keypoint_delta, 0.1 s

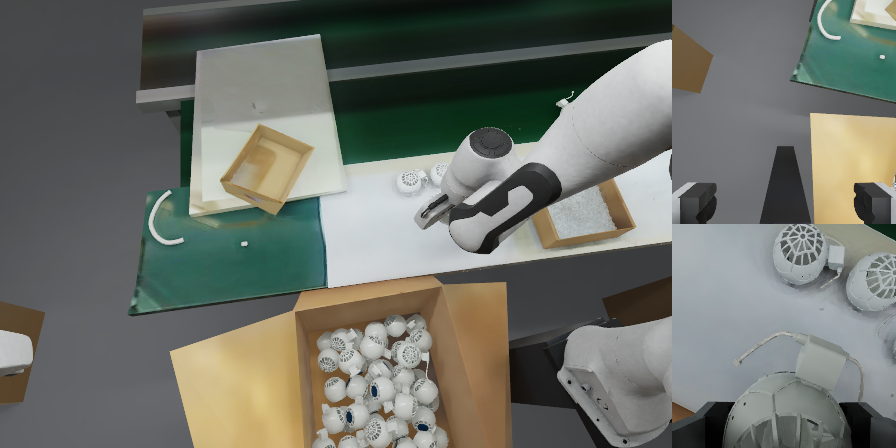R 260 877 382, -1 100 0, 82 1 57, 60. L -468 569 5, -1 100 0, 94 1 35, 78. Camera 1006, 0 93 37, 100 0 0

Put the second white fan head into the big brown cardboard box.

R481493452513501497490500504
